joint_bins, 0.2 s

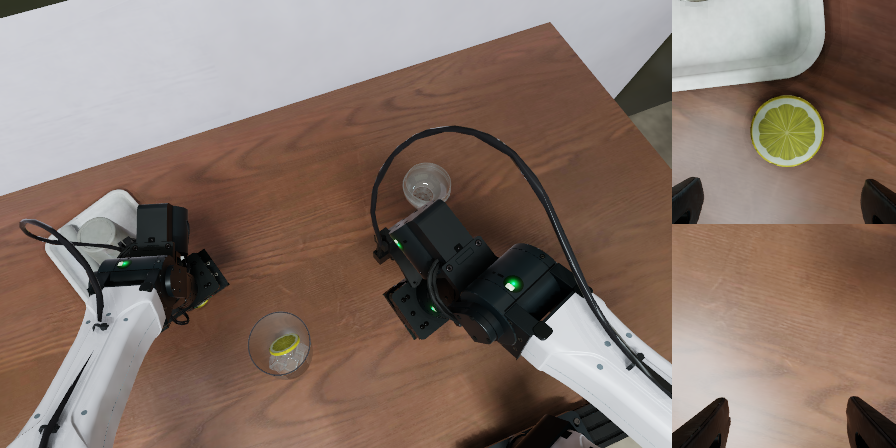R joints 19 74 61 -58 2 3, 263 -170 168, 31 6 -95, 26 -97 2, 57. L joints -18 116 84 -46 -8 -33, 415 145 65, 25 7 -97, 28 -96 1, 79. Camera 155 -14 760, 38 -14 -91, -37 -93 0

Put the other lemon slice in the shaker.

123 125 124 131 126 124 157 128 128 128 128 128 128 220
